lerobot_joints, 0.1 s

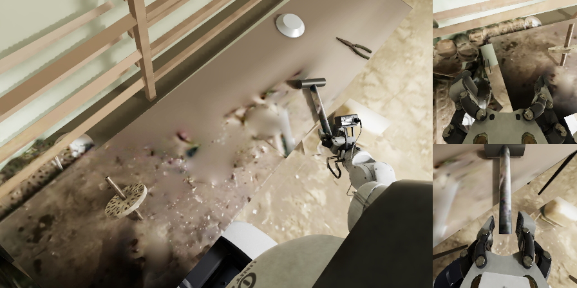R joints -132 -90 143 -109 -54 -15 18, 124 -608 7, 68 -49 -54, -58 -81 0, 47. L joints 109 -80 -122 -134 51 -29 -60, 363 337 165, 81 -23 -54, -27 -96 1, 120. Camera 244 33 856, 14 -34 -93, -72 -67 14
{"right_j1.pos": -132.5, "right_j2.pos": -90.2, "right_j3.pos": 143.4, "right_j4.pos": -108.8, "right_j5.pos": -54.2, "right_j6.pos": -14.9, "right_j7.pos": 17.7, "right_grip.pos": 39, "left_j1.pos": 108.6, "left_j2.pos": -80.5, "left_j3.pos": -121.7, "left_j4.pos": -134.0, "left_j5.pos": 50.7, "left_j6.pos": -28.9, "left_j7.pos": -59.9, "left_grip.pos": 100}

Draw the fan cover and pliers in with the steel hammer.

{"right_j1.pos": -132.1, "right_j2.pos": -89.8, "right_j3.pos": 143.2, "right_j4.pos": -108.0, "right_j5.pos": -54.4, "right_j6.pos": -15.3, "right_j7.pos": 17.3, "right_grip.pos": 3, "left_j1.pos": 108.6, "left_j2.pos": -80.5, "left_j3.pos": -121.7, "left_j4.pos": -134.0, "left_j5.pos": 50.7, "left_j6.pos": -28.9, "left_j7.pos": -59.9, "left_grip.pos": 100}
